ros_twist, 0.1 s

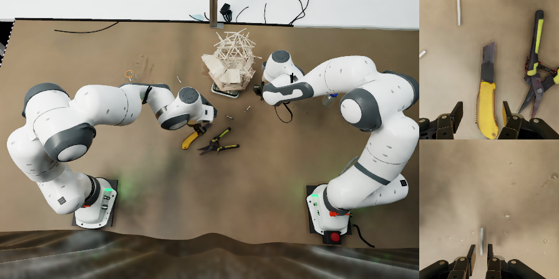R 500 -257 32, 0 -1 -100, -27 -96 1, 20. L 306 82 77, 0 0 -100, -71 -70 0, 57. Camera -149 -15 1273, 32 2 -95, 3 -100 -1

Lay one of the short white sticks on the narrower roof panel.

right_twist: {linear: {x: 0.005, y: -0.005, z: -0.047}, angular: {x: 0.00, y: 0.00, z: 0.00}}
right_gripper: {position: 0.020}
left_twist: {linear: {x: 0.078, y: 0.031, z: 0.045}, angular: {x: -0.01, y: 0.00, z: -0.19}}
left_gripper: {position: 0.054}
